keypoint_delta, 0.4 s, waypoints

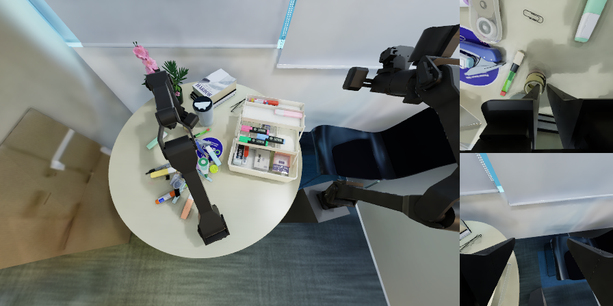R 454 366 433, 10 64 76, 99 2 -15, 86. L -214 588 428, 5 100 9, -86 0 51, 11. Camera 652, 1 91 42, 100 -1 0

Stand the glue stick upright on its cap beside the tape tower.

L501470496497499503505499499
